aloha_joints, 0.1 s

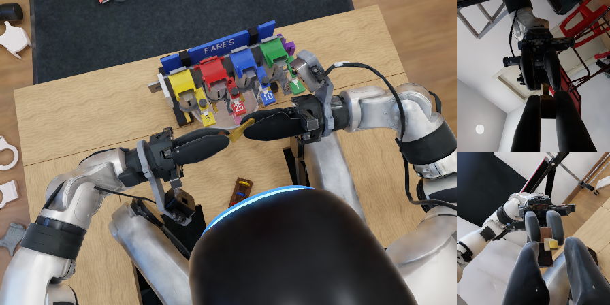R joints -28 -44 -6 -12 94 60 33, 237 -50 470, 22 98 -1, 59 -14 -80, 20. L joints -71 67 -60 1 74 -33 52, 241 -4 468, -9 -99 5, 64 -9 -76, 12. Camera 118 34 942, 21 -9 -97, -38 -92 0
[-1.242, 1.175, -1.040, 0.020, 1.295, -0.576, 0.911, 0.14, -0.489, -0.769, -0.102, -0.211, 1.643, 1.050, 0.570, 0.24]

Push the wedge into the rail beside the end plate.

[-1.242, 1.175, -1.039, 0.020, 1.294, -0.576, 0.911, 0.00, -0.468, -0.794, -0.128, -0.200, 1.629, 1.055, 0.616, 0.24]
